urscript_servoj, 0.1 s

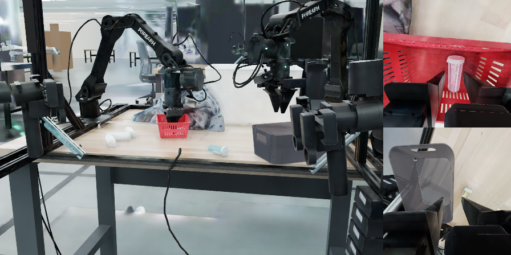R joints 44 98 76 -66 -6 15, -223 -236 125, -10 -4 -99, 88 46 -11, 32. L joints -15 117 77 -49 1 -35, -111 108 23, 0 -1 -100, -95 -30 0, 32. Camera -1329 -149 316, 96 15 -22, 16 -99 0
servoj([0.7702, 1.7046, 1.3211, -1.1492, -0.1044, 0.2537]) # right
rq_move(152) # right
servoj([-0.2653, 2.0390, 1.3393, -0.8616, 0.0112, -0.6105]) # left
rq_move(151) # left

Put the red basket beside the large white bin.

rq_move(154) # right
servoj([-0.2653, 2.0380, 1.3393, -0.8613, 0.0112, -0.6105]) # left
rq_move(149) # left
